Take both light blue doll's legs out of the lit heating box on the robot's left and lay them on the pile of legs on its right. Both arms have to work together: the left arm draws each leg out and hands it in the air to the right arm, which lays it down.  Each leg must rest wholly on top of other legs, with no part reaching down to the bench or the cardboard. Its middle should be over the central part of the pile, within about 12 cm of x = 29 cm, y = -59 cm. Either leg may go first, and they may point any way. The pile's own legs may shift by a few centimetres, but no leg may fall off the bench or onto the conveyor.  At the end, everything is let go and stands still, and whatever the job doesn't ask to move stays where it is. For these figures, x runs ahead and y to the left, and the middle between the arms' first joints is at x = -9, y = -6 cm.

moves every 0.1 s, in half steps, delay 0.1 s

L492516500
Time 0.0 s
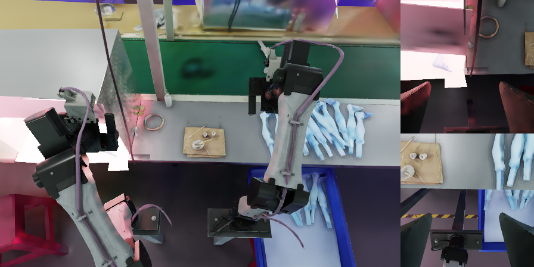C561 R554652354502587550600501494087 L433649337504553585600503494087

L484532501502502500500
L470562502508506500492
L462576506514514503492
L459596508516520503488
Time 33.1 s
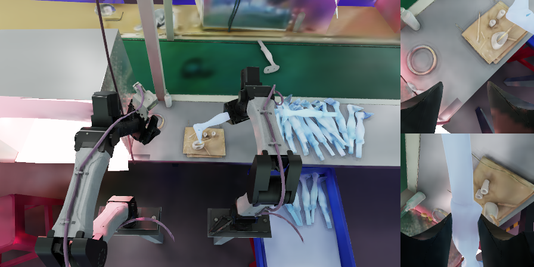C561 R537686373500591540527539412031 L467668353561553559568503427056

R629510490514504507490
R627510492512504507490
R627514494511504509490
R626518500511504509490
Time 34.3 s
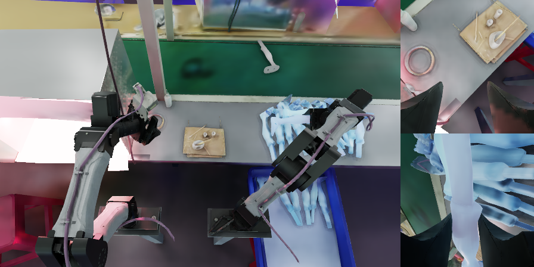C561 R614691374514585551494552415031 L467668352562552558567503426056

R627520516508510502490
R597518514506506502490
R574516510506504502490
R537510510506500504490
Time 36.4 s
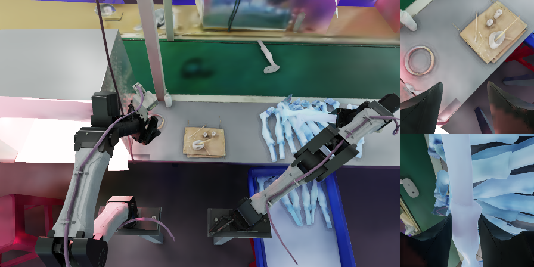C561 R636694378518582554489557418031 L467668352562552558567503426056

R494562500494500508490
R490566497491500511490
R488558497493500510490
R488550497494500508490
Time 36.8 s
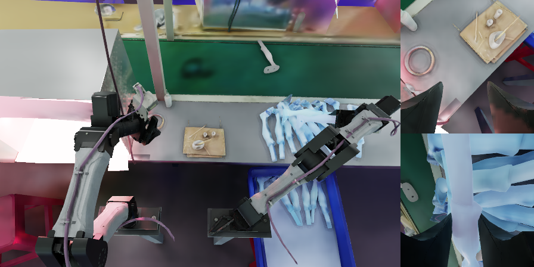C561 R637699379518582554488556418031 L467668352562552558567503426056

R486544497494500508490
R486544497494500508490
R486548499494500508490
R486550499494500508490
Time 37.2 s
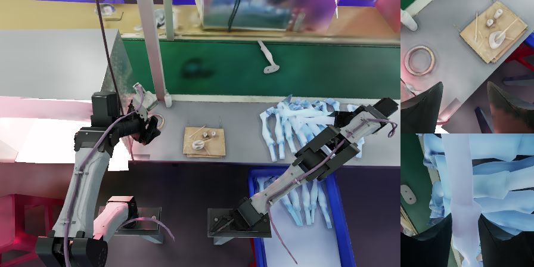C561 R638702379518582554488557418031 L467668352562553558567503426056

R486544497494500508490
R484538495494500508490
R484532495494500508490
R484530495494500508490
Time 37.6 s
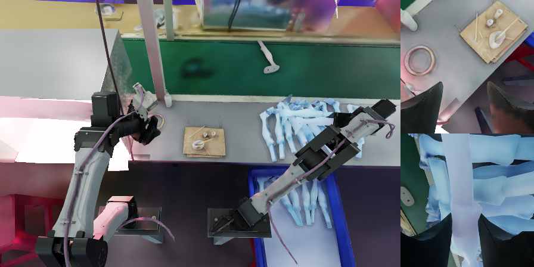C561 R638703379518582554488556418031 L467668352562553558567503426056

R484528495494500508490
R484528495494500508490
R486526495496500506490
R490518495496500504490
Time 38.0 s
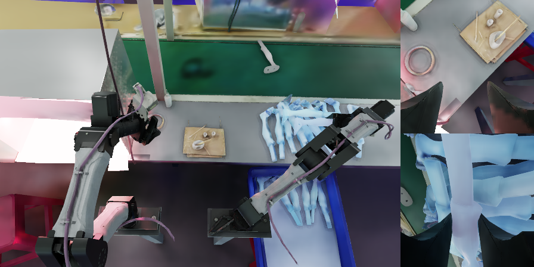C561 R637706379516583553487555417031 L467668352562553558567503426056

R496508498
hold
hold
R502498506500500500514
R501494510500500500509
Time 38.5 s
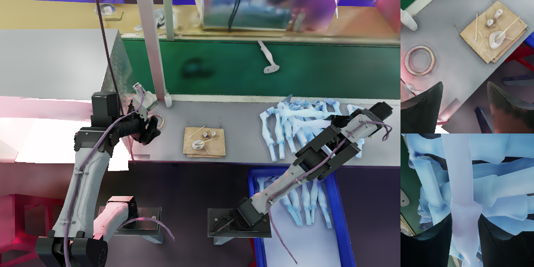C561 R636707378515584552487554417032 L467668352562553558567503426056

R501494510500500500517
R503488510500500498509
R507480512502500496506
R509478511502502494500
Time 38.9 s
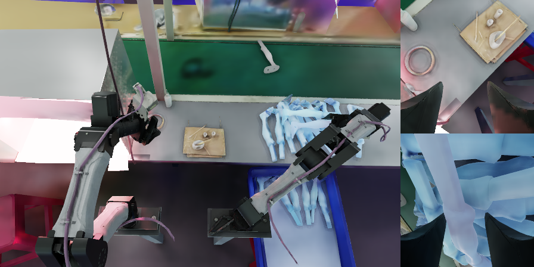C561 R635709378513585551486553416050 L467668352562553558567503426056

R509480511502502494500
R509482509
R506464496
R501454482
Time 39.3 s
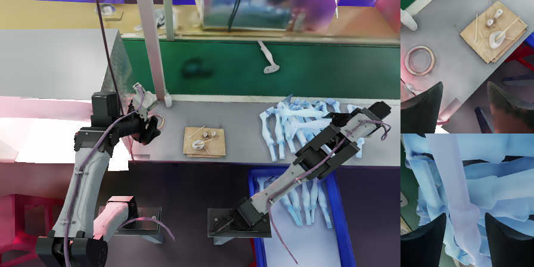C561 R636707379515584552486553417050 L467668352562553558567503426056

R494434462
R493406449504500494500
R494376438507500490500
R494358430509498487500
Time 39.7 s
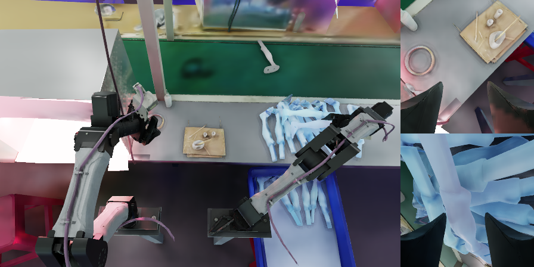C561 R632702372511587548482549415050 L467668352562553558567503426056

R494372440511496487500
R495392454513494485500
R494426474511494489500
R493448486509494491500
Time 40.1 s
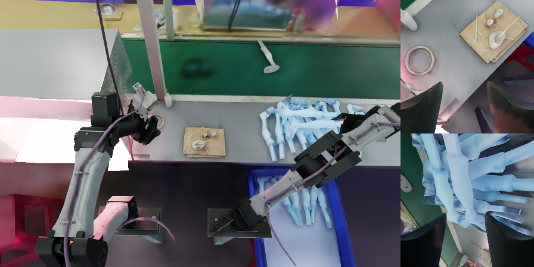C561 R632689364514586549483551416050 L467668352562553558567503426056

R494460494508494492500
R496462494508496492500
R496462494506496492500
R496462494506496492500
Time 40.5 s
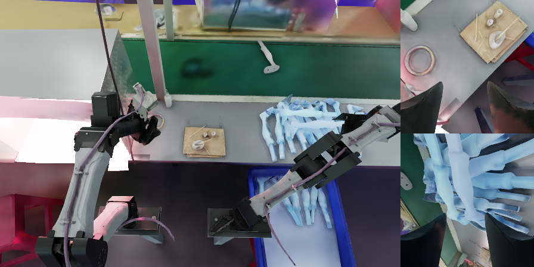C561 R632688364513586550484551416050 L467668352562553558567503426056

R496466494506498494500
R498474496504498496500
R500488498
hold
